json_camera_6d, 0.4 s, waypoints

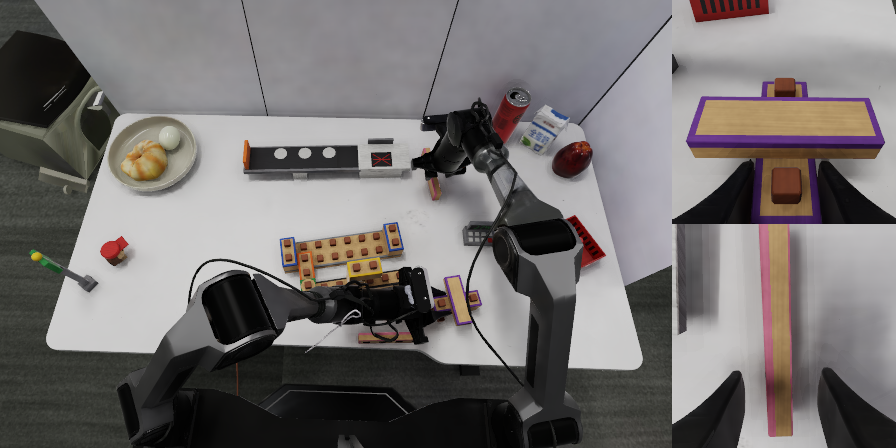R 228 -115 933, -1 26 97, 99 -11 4, 36. L 207 158 819, 87 9 49, 15 90 -42, 31. Camera 859, -1 -42 -91
{"right": {"position": [0.228, -0.115, 0.933], "rotation": [-0.120, -0.960, 0.254, 0.993, -0.112, 0.044], "gripper": 0.036}, "left": {"position": [0.207, 0.158, 0.819], "rotation": [0.471, -0.435, -0.767, 0.146, 0.896, -0.419], "gripper": 0.031}}

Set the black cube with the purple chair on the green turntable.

{"right": {"position": [0.228, -0.115, 0.933], "rotation": [-0.120, -0.960, 0.254, 0.993, -0.112, 0.044], "gripper": 0.035}, "left": {"position": [0.203, 0.138, 0.783], "rotation": [0.486, -0.404, -0.775, 0.154, 0.912, -0.379], "gripper": 0.000}}
